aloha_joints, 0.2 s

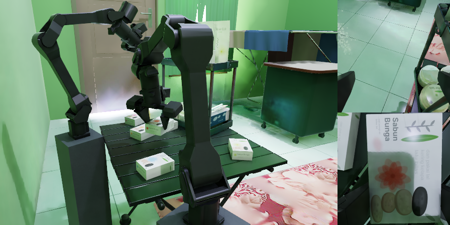R joints 70 103 79 -57 10 52, 153 21 86, 22 8 -97, 29 -96 -1, 59. L joints 0 69 75 -43 0 -1, 353 311 297, 80 0 -60, 1 -100 1, 85. Camera -328 -551 373, 65 69 -31, 73 -69 0
[0.000, 1.196, 1.309, -0.752, -0.002, -0.011, 0.99, 1.223, 1.800, 1.382, -1.002, 0.181, 0.911, 0.68]

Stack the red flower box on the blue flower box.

[0.000, 1.196, 1.309, -0.752, -0.002, -0.011, 0.99, 1.329, 1.653, 1.233, -1.080, 0.199, 1.256, 0.61]
